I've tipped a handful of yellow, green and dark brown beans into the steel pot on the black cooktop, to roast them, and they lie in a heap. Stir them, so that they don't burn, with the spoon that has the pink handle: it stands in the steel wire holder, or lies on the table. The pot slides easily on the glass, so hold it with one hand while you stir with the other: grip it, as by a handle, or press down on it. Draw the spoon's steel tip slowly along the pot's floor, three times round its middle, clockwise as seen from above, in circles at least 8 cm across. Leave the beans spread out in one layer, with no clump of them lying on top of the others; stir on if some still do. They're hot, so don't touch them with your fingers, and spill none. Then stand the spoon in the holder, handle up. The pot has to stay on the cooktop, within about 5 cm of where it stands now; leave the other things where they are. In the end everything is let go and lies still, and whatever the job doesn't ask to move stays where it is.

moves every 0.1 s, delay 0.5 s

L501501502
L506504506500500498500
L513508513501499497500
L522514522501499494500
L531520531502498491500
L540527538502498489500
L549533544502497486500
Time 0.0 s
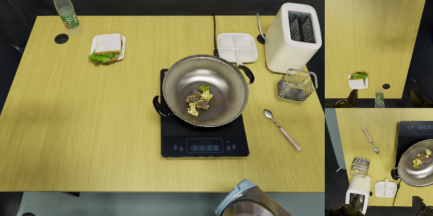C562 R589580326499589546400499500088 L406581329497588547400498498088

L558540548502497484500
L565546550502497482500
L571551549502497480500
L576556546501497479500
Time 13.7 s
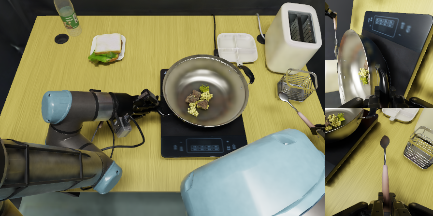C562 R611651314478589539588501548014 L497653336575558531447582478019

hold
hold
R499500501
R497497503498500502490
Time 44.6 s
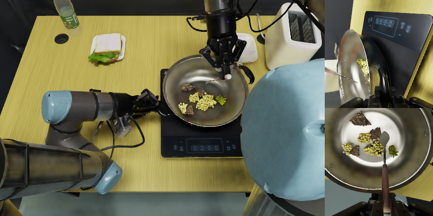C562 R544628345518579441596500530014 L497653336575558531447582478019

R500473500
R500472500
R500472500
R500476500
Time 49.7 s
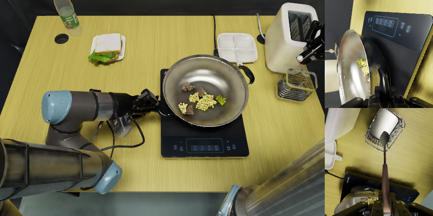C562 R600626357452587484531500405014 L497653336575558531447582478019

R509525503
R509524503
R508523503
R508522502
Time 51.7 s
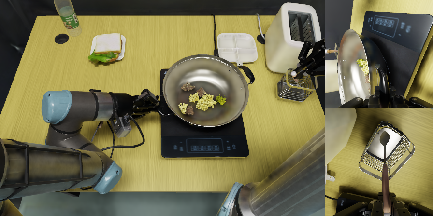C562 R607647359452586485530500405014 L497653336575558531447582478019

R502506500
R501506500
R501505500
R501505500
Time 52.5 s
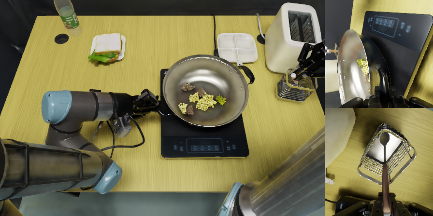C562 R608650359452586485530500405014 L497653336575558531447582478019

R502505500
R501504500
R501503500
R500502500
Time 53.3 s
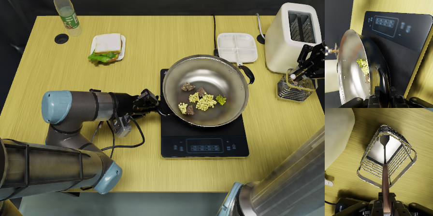C562 R608651359452586484530500405014 L497653336575558531447582478019

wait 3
R500500500500501500540 L499500500500500500540
R500500500500501500540 L499500500500500500540
R500500500500501500540 L499500500500500500540
R500499500500501500540 L499500499500500500540
R502493501501500500535 L496497498500500500540
R503487501501500499519 L492494496500500500540
R505483502 L490492495500500500530
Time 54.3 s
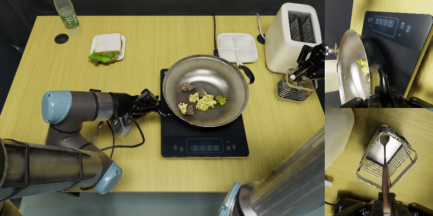C562 R608652359452586484530500405014 L497653336575558531447582478019

R506480502500500499505 L488491495500500500530
R506480502 L488490495500500500521
R505481502 L488491495500500500506
R505482501 L489491495
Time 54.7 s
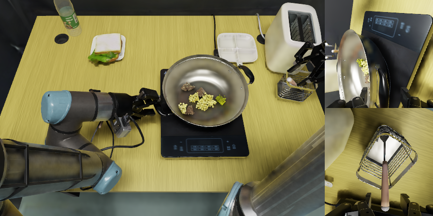C562 R608651359452586485530500405054 L496653336575558531447582478059

R504483501 L490492496
R504484501 L491493496
R504486501 L492493497
R504487501 L493494497
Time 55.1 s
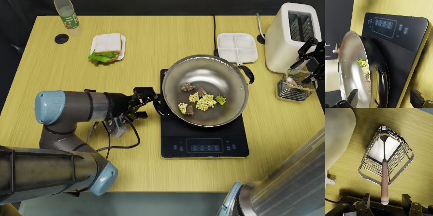C562 R609648360452587485530500404058 L494651335575558531447582478088

R504488501 L494495497
R503490501 L495496498
R504487501501499500529 L494492497
R504484502501499500529 L493488497
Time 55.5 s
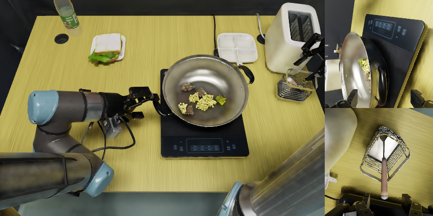C562 R610643360452587485529499404058 L491649333575558531447582478088

R505480502501499500529 L492484496
R504483502500500500529 L493486497
R503488501500500500516 L495490498
R502492501 L497494499
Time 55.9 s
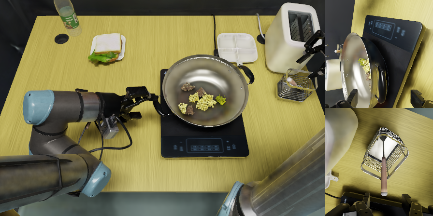C562 R611641360452587485529499404058 L489647333575558531447582478088

R502496500 L499497500
R501497500
R501498500
hold
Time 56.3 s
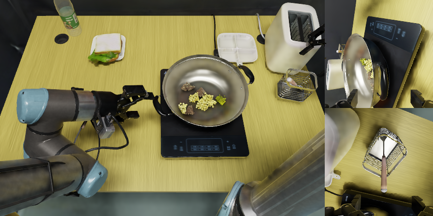C562 R612637361452587485530500405087 L488644332575558531447582478088

hold
hold
hold
hold
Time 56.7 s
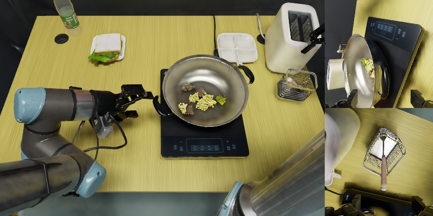C562 R612636361452587485530500404087 L487644332575558531447582478088

hold
hold
hold
hold
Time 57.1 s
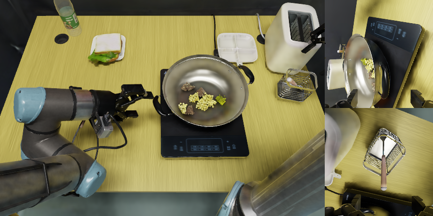C562 R612636361452587485530500405087 L487643332575558531447582478088

hold
hold
hold
hold
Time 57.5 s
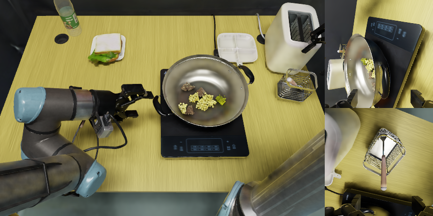C562 R612636361452587485530500405087 L487643332575558531447582478088

hold
hold
hold
hold
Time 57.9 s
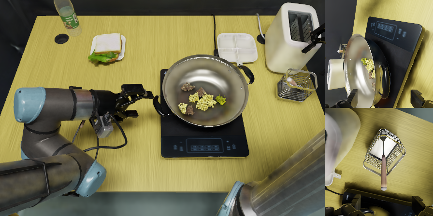C562 R612636361452587485530500405087 L487643332575558531447582478088

done
